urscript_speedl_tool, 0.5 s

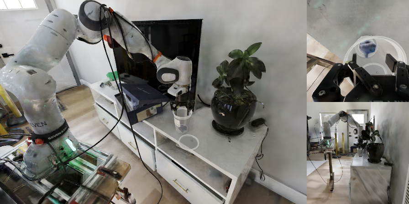R 128 552 742, 1 100 5, 100 0 -9, 65. Camera 1168, -4 52 85, 100 9 0

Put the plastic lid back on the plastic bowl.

speedl(in_tool([-0.080, 0.037, -0.087, 0.02, 0.02, 0.10]), a=5)
rq_move(69)
